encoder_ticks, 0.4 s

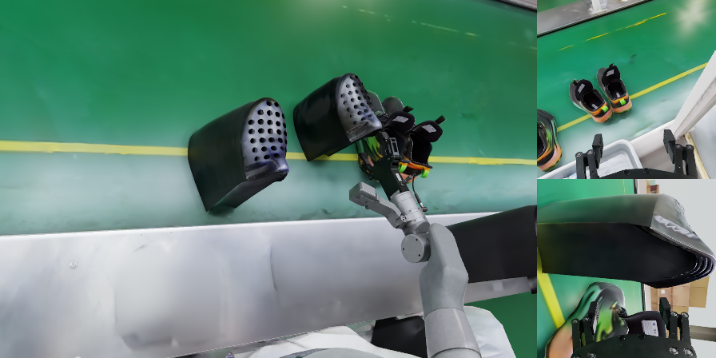R joints -16 68 1 -65 -20 -26 -6, 488 -609 100, 96 4 -29, 29 -6 96, 70. L joints 69 47 -106 -122 -55 57 -63, 261 434 356, 77 -28 -57, -37 -93 -4, 70. Camera 157 203 926, 26 -51 -82, -16 -86 49
1868,2817,2061,1307,1821,1747,1983,70,2832,2586,840,662,1422,2696,1327,70

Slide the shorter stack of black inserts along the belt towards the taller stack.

1998,2771,1989,1371,1773,1731,2002,70,2832,2586,840,662,1422,2696,1327,70
